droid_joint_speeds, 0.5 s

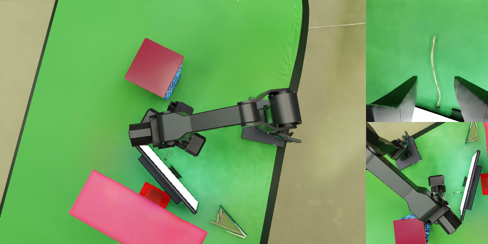R joints 20 101 71 -61 0 127, 290 109 82, -2 0 -100, -96 28 1, 34. Camera 253 146 1005, 2 -9 -100, -98 -21 0

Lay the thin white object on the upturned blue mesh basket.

[0.02, 0.04, -0.06, 0.10, 0.01, 0.02, 0.61]
